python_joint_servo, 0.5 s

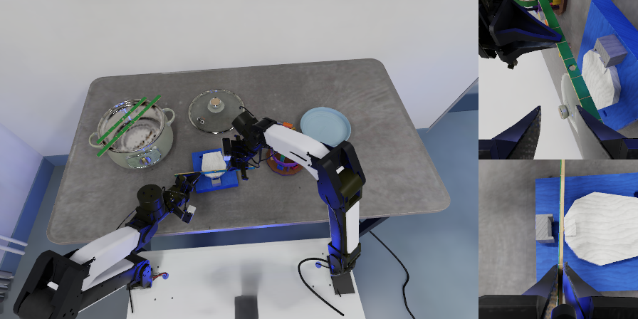R joints 36 113 88 -47 -27 -53, 313 16 86, -7 52 -85, 100 6 -5, 3. L joints -26 63 10 38 15 107, 272 123 122, 72 -63 -28, -7 33 -94, 30. Camera -118 -3 891, 50 -2 -87, -7 -100 -2
right.servo_j([0.627, 1.969, 1.535, -0.816, -0.471, -0.918])
right.gripper.move(0.003)
left.servo_j([-0.461, 1.100, 0.175, 0.656, 0.258, 1.872])
left.gripper.move(0.030)

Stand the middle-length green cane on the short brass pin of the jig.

right.servo_j([0.651, 1.967, 1.489, -0.775, -0.434, -0.960])
right.gripper.move(0.000)
left.servo_j([-0.462, 1.098, 0.175, 0.648, 0.251, 1.879])
